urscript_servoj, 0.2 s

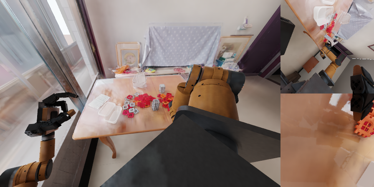R joints -88 92 65 95 96 -109 90, 301 -734 34, 25 -2 -97, -54 83 -15, 70, tips -95 -71 152, -118 -143 155, -93 -161 151, -38 -91 42, -19 -109 35. L joints -90 -102 -95 94 21 41 89, 523 41 328, -39 -92 2, 92 -38 10, 69, tips -93 70 152, -117 143 154, -92 160 151, -37 91 42, -18 109 35. Torso joints 470. Base. Head -38 42. Camera 79 -39 679, 59 -46 -66, -61 -79 0
servoj([-1.5346, 1.6053, 1.1291, 1.6552, 1.6688, -1.8990, 1.5788]) # right
rq_move(137) # right
set_thumb([-0.095, -0.071, 0.152]) # right
set_index([-0.118, -0.143, 0.155]) # right
set_middle([-0.093, -0.161, 0.151]) # right
set_ring([-0.038, -0.091, 0.042]) # right
set_little([-0.019, -0.109, 0.035]) # right
servoj([-1.5691, -1.7881, -1.6518, 1.6443, 0.3665, 0.7162, 1.5465]) # left
rq_move(139) # left
set_thumb([-0.093, 0.070, 0.152]) # left
set_index([-0.117, 0.143, 0.154]) # left
set_middle([-0.092, 0.160, 0.151]) # left
set_ring([-0.037, 0.091, 0.042]) # left
set_little([-0.018, 0.109, 0.035]) # left
set_torso([0.470])
set_base([0.000, 0.000, 0.0000])
set_head([-0.6617, 0.7329])

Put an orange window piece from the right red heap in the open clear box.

servoj([-1.5433, 1.6059, 1.1268, 1.6382, 1.6760, -1.8988, 1.5778]) # right
rq_move(139) # right
set_thumb([-0.095, -0.070, 0.152]) # right
set_middle([-0.094, -0.162, 0.151]) # right
rq_move(140) # left
set_index([-0.118, 0.143, 0.154]) # left
set_base([0.000, 0.000, -0.0018])
